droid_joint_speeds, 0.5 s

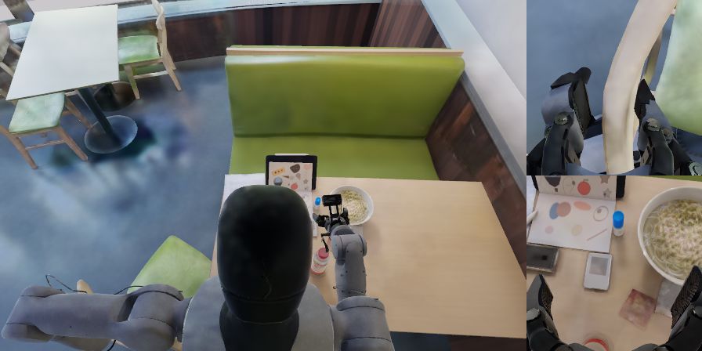R joints -89 -80 94 -126 -77 -4 63, 458 -249 211, 81 11 -58, 14 -99 0, 121. L joints 101 -1 -18 -93 -66 1 27, 18 638 -17, 13 41 -90, 92 -38 -4, 40. Camera -103 -23 1275, 57 4 -82, 5 -100 -1

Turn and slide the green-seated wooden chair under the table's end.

[0.00, 0.00, 0.00, 0.00, 0.00, 0.00, 0.00, 0.00, -0.01, 0.02, -0.02, -0.07, 0.00, 0.00, 0.02, 0.67]
